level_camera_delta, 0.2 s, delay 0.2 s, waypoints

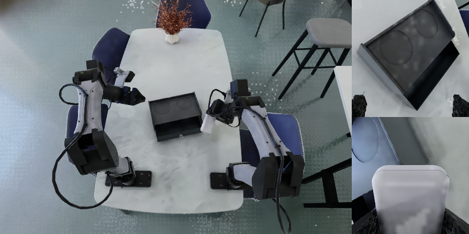R 154 728 435, -43 83 35, 82 52 -24, 50. L -170 645 464, 62 72 30, 76 -48 -44, 76. Camera 871, -1 87 50, 100 1 0

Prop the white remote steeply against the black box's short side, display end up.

R460445495526486523489 L526496498510514470498
